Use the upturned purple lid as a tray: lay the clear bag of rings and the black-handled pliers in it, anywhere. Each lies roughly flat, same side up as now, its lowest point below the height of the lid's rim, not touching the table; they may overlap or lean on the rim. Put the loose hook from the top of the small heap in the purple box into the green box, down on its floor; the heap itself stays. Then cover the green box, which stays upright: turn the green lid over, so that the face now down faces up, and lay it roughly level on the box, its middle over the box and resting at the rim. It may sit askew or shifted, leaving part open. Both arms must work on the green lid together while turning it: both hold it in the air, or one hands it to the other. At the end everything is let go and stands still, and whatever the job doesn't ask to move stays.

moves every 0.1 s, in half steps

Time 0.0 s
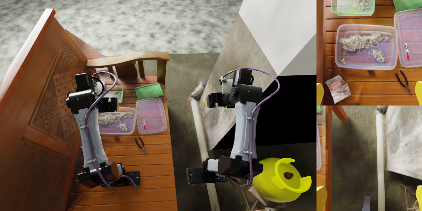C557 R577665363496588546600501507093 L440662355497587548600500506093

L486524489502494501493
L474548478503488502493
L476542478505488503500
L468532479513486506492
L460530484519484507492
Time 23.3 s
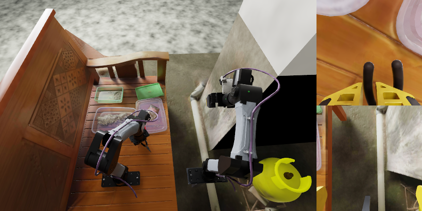C557 R577665363496588546600501507093 L479734340501600501582498557009

L536472562497448501500
L519480552497458501500
L509478560497460501500
L503476569500460500500
L504476574500462500500
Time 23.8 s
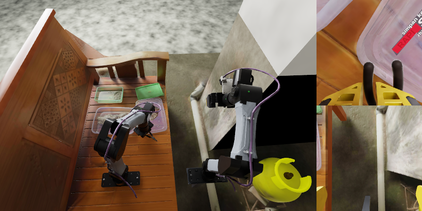C557 R577665363496588546600501507093 L484734353501600501566499575009

L505478577500462500500
L503478569497464501500
L499478564497466501500
L497478546497474501500
L496488528496480502500
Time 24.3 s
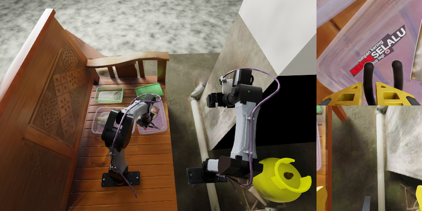C557 R577665363496588546600501507093 L486734366501600502551497586009

L495498518494484501500
L494502517494486501500
L494498517497488501500
L495492518500490500500
L498492518503494499500
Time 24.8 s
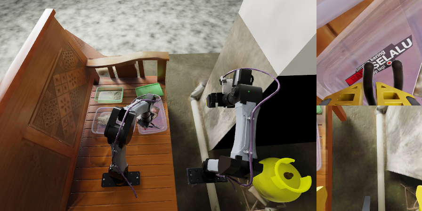C557 R577665363496588546600501507093 L485738367500600498546502589009

L499494516503494499500
L498498518
L499502516
L499498513
L496496509
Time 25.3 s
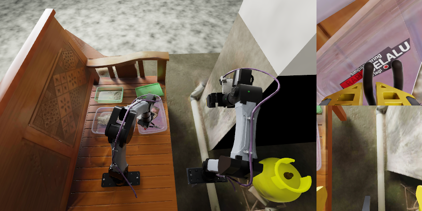C557 R577665363496588546600501507093 L486739368500600499545500589009

L496494509503498499514
L495494508501498498514
L496494507500498500509
L494494506
L495494504
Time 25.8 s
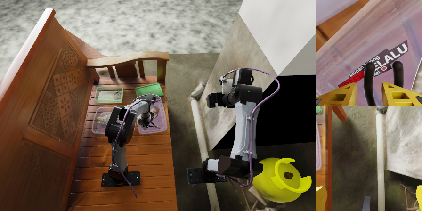C557 R577665363496588546600501507093 L485739369500600500544500590022

L497494505
L500492504
L501492503
L500494500
L498498496
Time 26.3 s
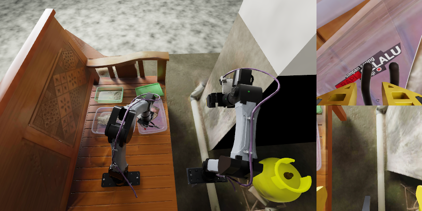C557 R577665363496588546600501507093 L485739370501600501544499590022

L499498494
L499498494
hold
hold
hold
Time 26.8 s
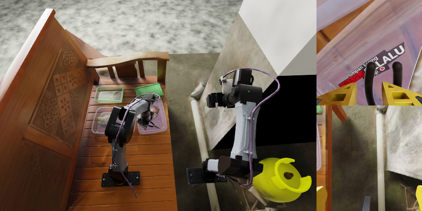C557 R577665363496588546600501507093 L485738369500600500544500590022

hold
hold
R483514520500498500485 L500472500500504500500
R465530539502496501485 L500444500500510500500
R452544557502496501492 L502418501503514499500
R467538550 L500426500503512499500
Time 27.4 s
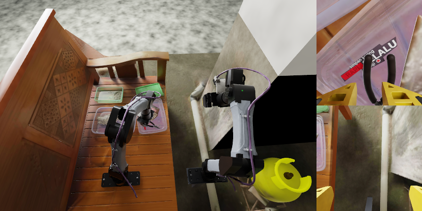C557 R571668366493589546599502512079 L485735370500600498545502589022

R472534558504502498484 L484428495504518498500
R470534564507504497484 L469434492503526499500
R459544571507500497492 L458432492503532499500
R470536557506502499500 L467442496506526499500
R472534558507504497484 L462454497507530497495
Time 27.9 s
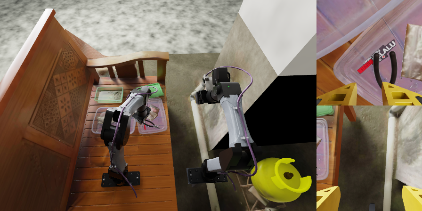C557 R563676376491589545599503515059 L480725369500600497556502583021

R467534562508504498484 L452468497506534499495
R456544572507500497492 L440474497506536499500
R468538558 L454480494506530499500
R469538559506502499484 L454482490506534499500
R465536561508502498484 L450486485503538499500
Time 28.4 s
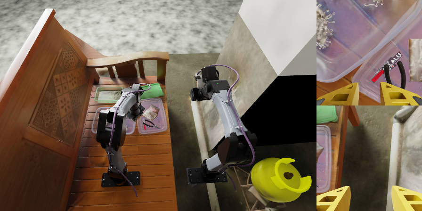C557 R556682385490588546598502518040 L471723371500600499567501575018

R456544569507500497492 L439488484503540499500
R464540555 L453490484503532499500
R466538557504502498492 L456490483503534499500
R464534560508502498492 L455490485503536499500
R454540571508500498495 L442490486503540499500
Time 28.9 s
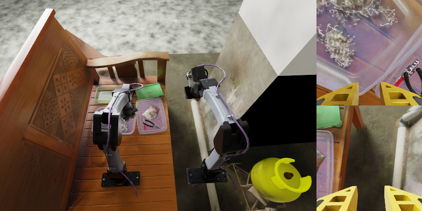C557 R548691394489588546598502520025 L460723370501600498578501562018

R464528560508500498500 L455490485504532500500
R463522564510500499500 L469514485504528500500
R459514571514500500500 L480536487504526500500
R448518581514500500500 L477554495507522500500
R459518564512500500500 L480542509512516500500
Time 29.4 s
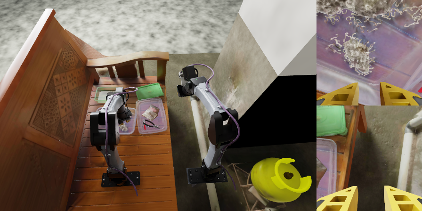C557 R538700404487588546597502524024 L452728366501600495586502550018

R460522562510500499500 L489526517512512500500
R459520567512500500500 L497516519512510500500
R447526578512500500500 L499514513509508501500
R457522563510500499500 L499512509507506500500
R458524561510500499500 L498512506504504500500
